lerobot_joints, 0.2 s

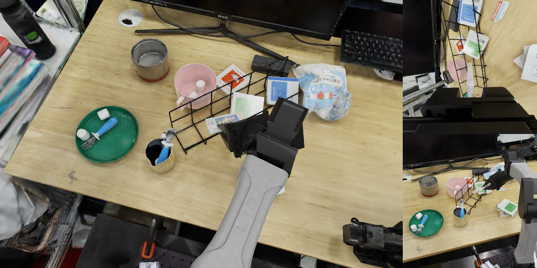R joints -13 102 85 -40 -30 54, 433 19 167, 58 38 -72, -62 -37 -69, 11. Camera 151 -7 753, 40 11 -91, 26 -97 0
{"j1.pos": -13.1, "j2.pos": 102.0, "j3.pos": 85.3, "j4.pos": -39.7, "j5.pos": -30.3, "j6.pos": 54.3, "grip.pos": 15}

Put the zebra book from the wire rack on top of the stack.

{"j1.pos": -18.5, "j2.pos": 94.7, "j3.pos": 77.2, "j4.pos": -32.6, "j5.pos": -36.2, "j6.pos": 51.8, "grip.pos": 10}
